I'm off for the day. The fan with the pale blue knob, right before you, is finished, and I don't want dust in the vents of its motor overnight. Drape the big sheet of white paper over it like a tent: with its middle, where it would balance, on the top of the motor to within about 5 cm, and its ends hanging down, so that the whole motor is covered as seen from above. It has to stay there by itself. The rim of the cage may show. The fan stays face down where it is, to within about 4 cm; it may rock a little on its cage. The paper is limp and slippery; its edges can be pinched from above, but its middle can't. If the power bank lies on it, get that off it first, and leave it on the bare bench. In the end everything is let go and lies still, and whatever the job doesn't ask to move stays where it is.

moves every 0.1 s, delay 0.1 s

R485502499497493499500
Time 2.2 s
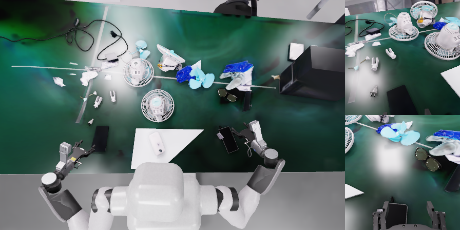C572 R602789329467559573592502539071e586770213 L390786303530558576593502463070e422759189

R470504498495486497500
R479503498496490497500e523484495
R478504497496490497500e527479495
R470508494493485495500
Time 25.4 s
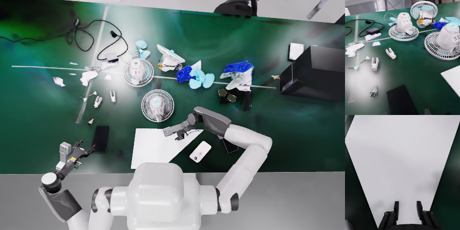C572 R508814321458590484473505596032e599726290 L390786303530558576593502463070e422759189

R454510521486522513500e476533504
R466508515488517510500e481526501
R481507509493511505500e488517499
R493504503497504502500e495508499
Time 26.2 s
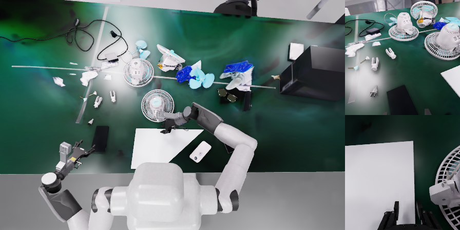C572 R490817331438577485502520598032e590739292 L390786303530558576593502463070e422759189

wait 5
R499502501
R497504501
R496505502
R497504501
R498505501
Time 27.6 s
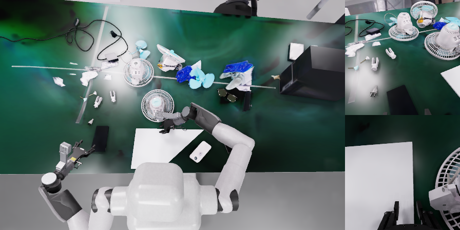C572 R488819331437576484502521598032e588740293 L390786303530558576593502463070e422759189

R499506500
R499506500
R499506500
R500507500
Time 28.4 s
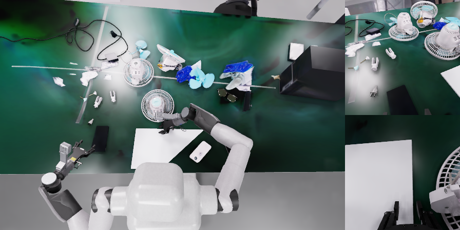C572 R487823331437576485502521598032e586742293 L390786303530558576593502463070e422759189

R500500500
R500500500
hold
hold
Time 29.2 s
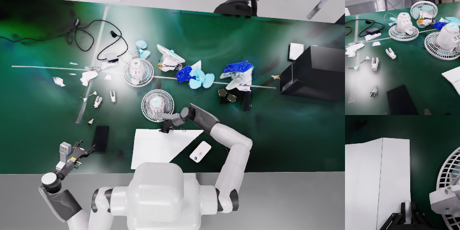C572 R487823331437576484502521598009e586742293 L390786303530558576593502463070e422759189

R500500500500500500492
R500500500500500500492
hold
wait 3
R503489499505500500492
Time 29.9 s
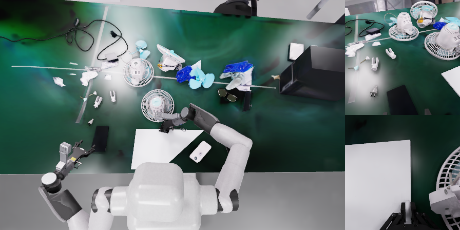C572 R487823331437576484502521598009e586742293 L390786303530558576593502463070e422759189

R505477497511500500492
R508464496515499501492
R510457494518498501492
R513456496519499500492
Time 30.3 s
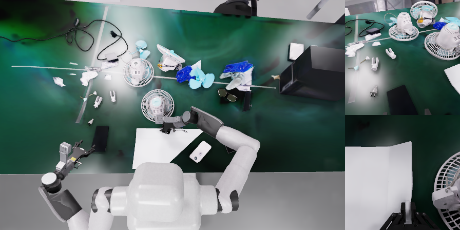C572 R489813330438578497501504600009e595738289 L390786303530558576593502463070e422759189

R514457496518499500492
R520459499519499501492
R525460502519499501492
R535463506518500501492
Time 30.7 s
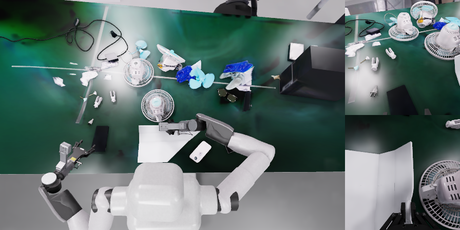C572 R496796329438576518499477597009e607730280 L390786303530558576593502463070e422759189

R541464510519500501492
R547467512519500500492
R548468512519500500492
R549469514518501501492
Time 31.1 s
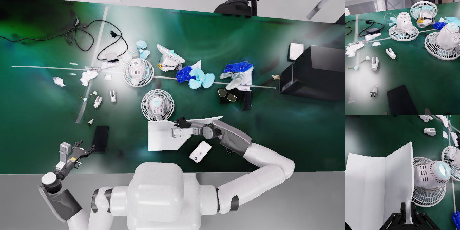C572 R512782332436568537498451587009e619721263 L390786303530558576593502463070e422759189

R549470514518501501492
R550470514519501500492
R550470513518501500492
R543470519517501500492
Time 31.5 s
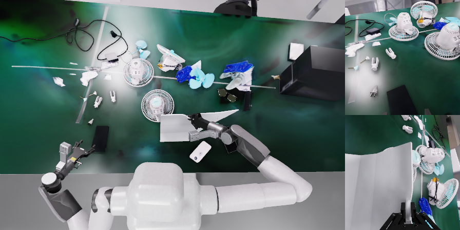C572 R531769337435554553498429570009e625712245 L390786303530558576593502463070e422759189

R538470527517501500492
R523468537516501500492
R512468545514501500492
R501466547513499501492
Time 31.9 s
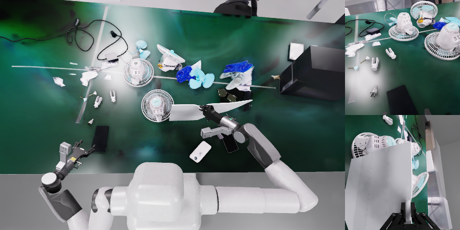C572 R543758347436542564498416554009e626709238 L390786303530558576593502463070e422759189

R499467549512499501492
R497467550513500501492
R497466549513500501492
R497467548512499501492
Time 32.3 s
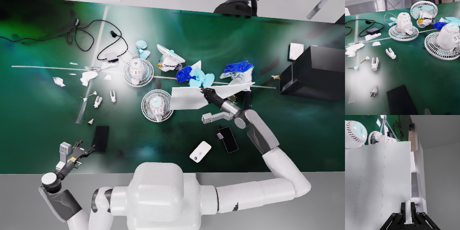C572 R544743369435528570499407536009e624714252 L390786303530558576593502463070e422759189

R498467549513499501492
R498471544511500501492
R498475538509500501492
R498484521506500501492
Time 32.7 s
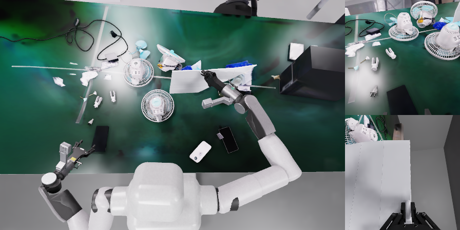C572 R543732387434516573499402520009e620717264 L390786303530558576593502463070e422759189

R500494507
hold
hold
hold
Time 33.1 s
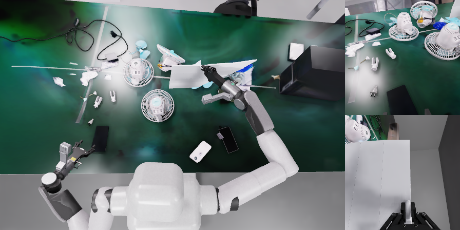C572 R543729390434513574500401517009e618717268 L390786303530558576593502463070e422759189

hold
hold
hold
hold
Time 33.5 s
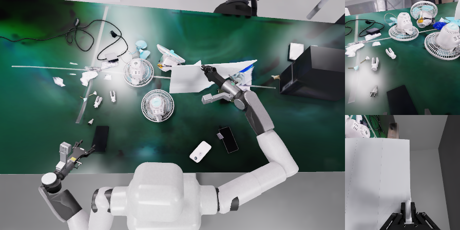C572 R543729390434513574500401517009e618717268 L390786303530558576593502463070e422759189

hold
hold
hold
hold
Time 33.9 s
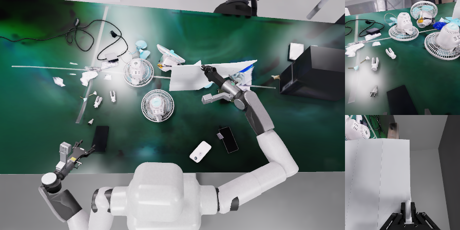C572 R543729390434513574500401517009e618717268 L390786303530558576593502463070e422759189

hold
hold
hold
hold
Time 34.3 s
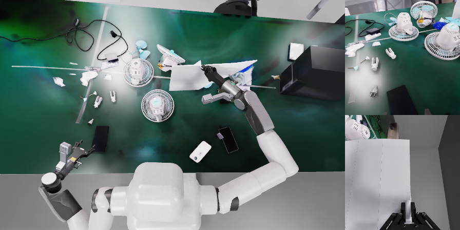C572 R543729390434513574500401517009e618717268 L390786303530558576593502463070e422759189

hold
hold
hold
hold
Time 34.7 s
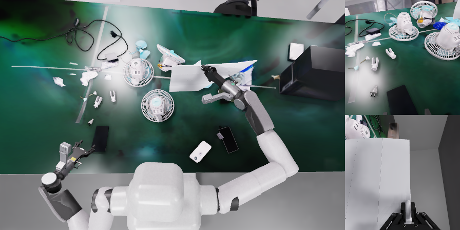C572 R543729390434513574500401517009e618717268 L390786303530558576593502463070e422759189

hold
hold
hold
hold
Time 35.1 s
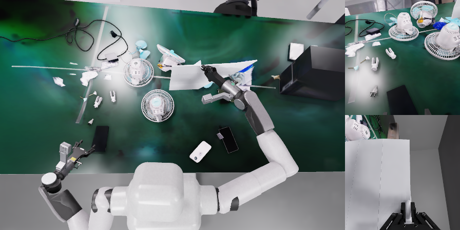C572 R543729390434513574500401517009e618717268 L390786303530558576593502463070e422759189

hold
hold
hold
hold
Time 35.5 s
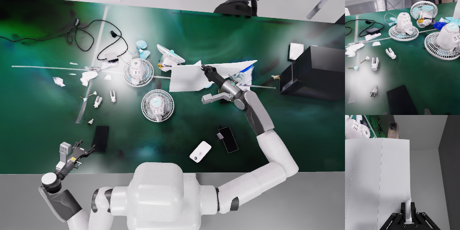C572 R543729390434513574500401517009e618717268 L390786303530558576593502463070e422759189

hold
hold
hold
hold
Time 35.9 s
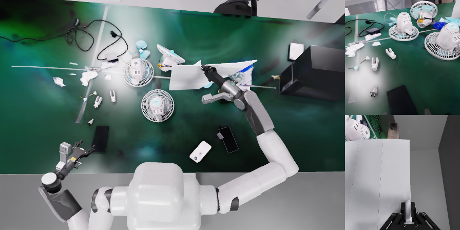C572 R543729390434513574500401517009e618717268 L390786303530558576593502463070e422759189

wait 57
R495501499e500500501
R482504495e499499503
R464508488499499501492e497498506
R450511480e496498508
R442513472e495497510
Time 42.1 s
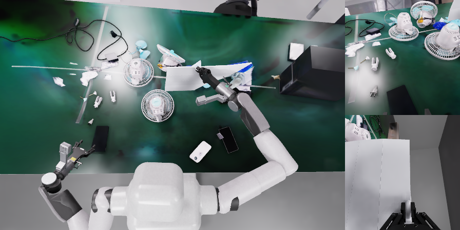C572 R534732388434513574501402517009e618717269 L390786303530558576593502463070e422759189

R439515464e494496511
R441515457e494495511
R447514453e494495511
R455512453e494495510
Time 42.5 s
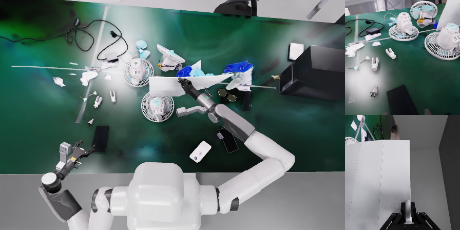C572 R512738375435513575501402517009e616716273 L390786303530558576593502463070e422759189

R465510457500498499492e495495508
R476507465e496495506
R486503478e498497504
R494500491e499498502
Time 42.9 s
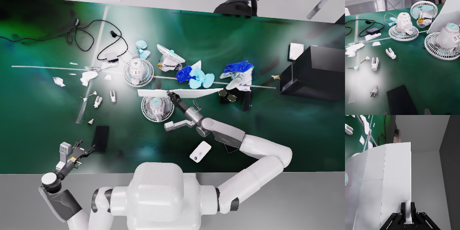C572 R499742360434513574500402517009e614714276 L390786303530558576593502463070e422759189

R498499498
R500499499
hold
hold
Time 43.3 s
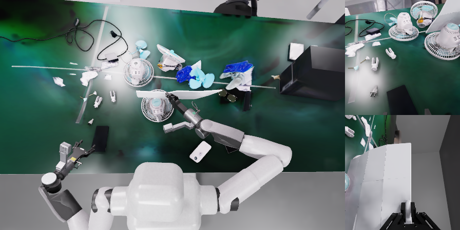C572 R498742359433513573500402517009e613714277 L390786303530558576593502463070e422759189

hold
R489528490494500500492e492505510
R467589461481500500492e474521530
R453636426471499498492e457537541
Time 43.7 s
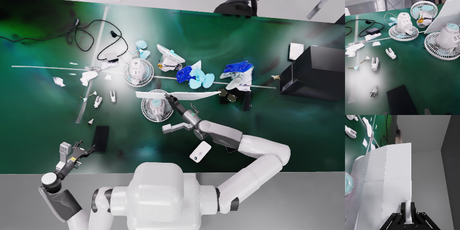C572 R495750356434517574501403523009e611715279 L390786303530558576593502463070e422759189

R468592442481498497492e470527525
R481555456489497496492e480519514
R492526479495499498492e489509507
R495515487497498499492
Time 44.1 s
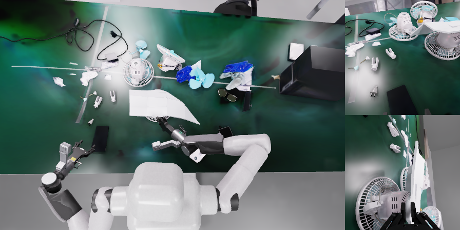C572 R484783337435536567498411545009e601724290 L390786303530558576593502463070e422759189

hold
hold
hold
hold
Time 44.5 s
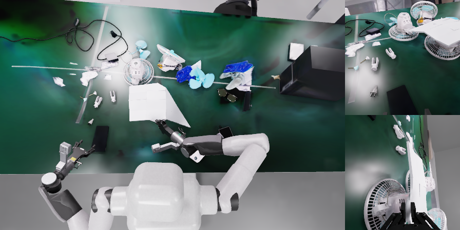C572 R483785335434537566497412547009e600725290 L390786303530558576593502463070e422759189

hold
hold
hold
hold
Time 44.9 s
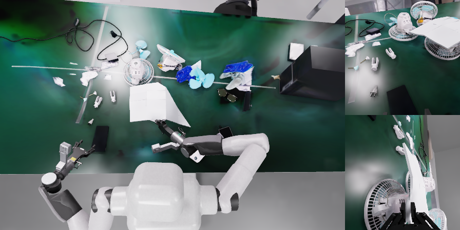C572 R483785335434537566497412547009e600725290 L390786303530558576593502463070e422759189

hold
hold
hold
hold
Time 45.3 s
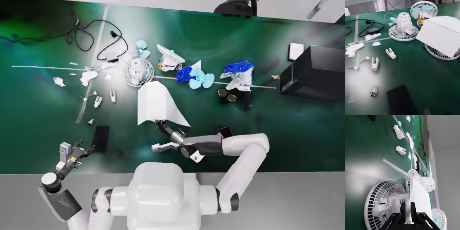C572 R483785335434537566497412547009e600725290 L390786303530558576593502463070e422759189

hold
hold
R500503500
R500507500
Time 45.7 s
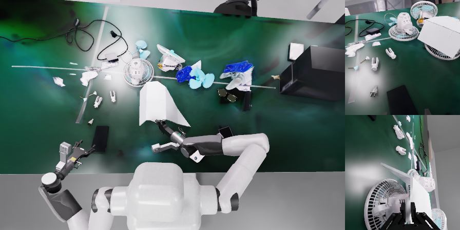C572 R483785335434537566497412547009e600725290 L390786303530558576593502463070e422759189

R501509500
R501509500
R500506500500501500522
R500502500500501500522
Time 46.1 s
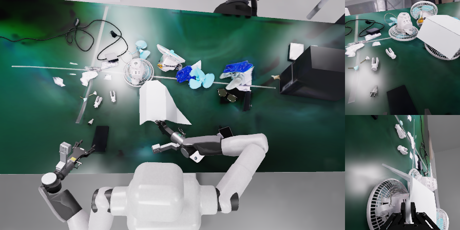C572 R483788335434536566497411546011e599727290 L390786303530558576593502463070e422759189

R500500500499500500516
hold
R501499501
R501498502
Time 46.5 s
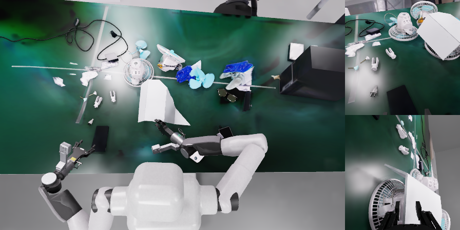C572 R483789335434537565497412547029e599727290 L390786303530558576593502463070e422759189

R500499501
R501498492
R501497482
R501491480495500500500
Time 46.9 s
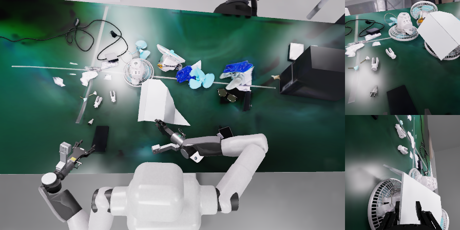C572 R484788333434537566498412547029e599727290 L390786303530558576593502463070e422759189

R501486483490499499500
R501475487489500499500
R501471487488500500500
R499473487489499500500
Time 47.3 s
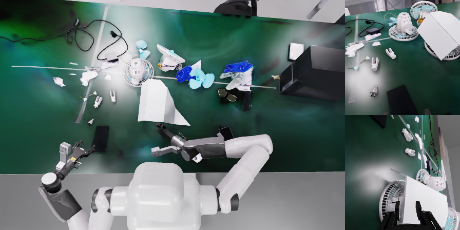C572 R484782325435548559496420560029e603723288 L390786303530558576593502463070e422759189

R500476491492500500500
R500485496496500500500
R500494500
hold
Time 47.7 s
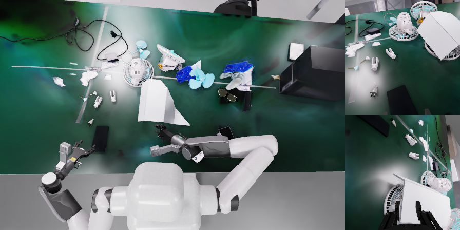C572 R484775322435554554496427568029e605718287 L390786303530558576593502463070e422759189

hold
hold
hold
hold
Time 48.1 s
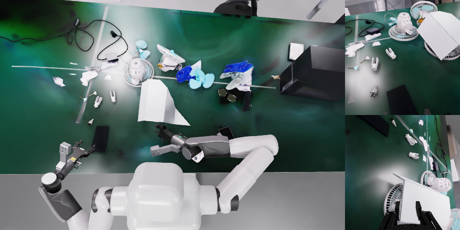C572 R484775322435554554496427568029e605718287 L390786303530558576593502463070e422759189

hold
hold
hold
hold
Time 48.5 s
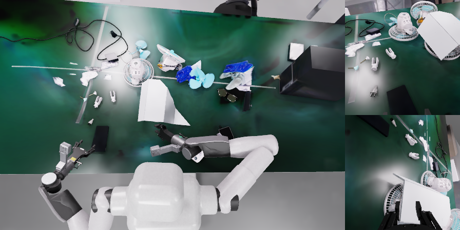C572 R484775322435554554496427568029e605718287 L390786303530558576593502463070e422759189

hold
hold
hold
hold
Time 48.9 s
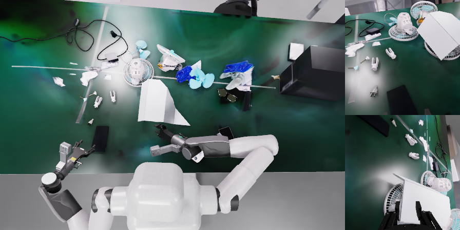C572 R484775322435554554496427568029e605718287 L390786303530558576593502463070e422759189

done
